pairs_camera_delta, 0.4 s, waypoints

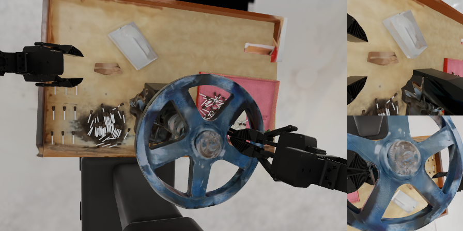R 132 47 581, -65 -20 73, 24 -97 -6, 0. L -256 -130 764, 48 -9 87, -4 99 13, 55. Camera 905, 29 13 -95

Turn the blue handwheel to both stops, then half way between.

R: position x=-1 y=+20 z=+3 rotation rx=-0.3 ry=+0.1 rz=-0.3 | L: position x=-1 y=-1 z=+0 rotation rx=-0.1 ry=-0.1 rz=-0.7 grip=+1
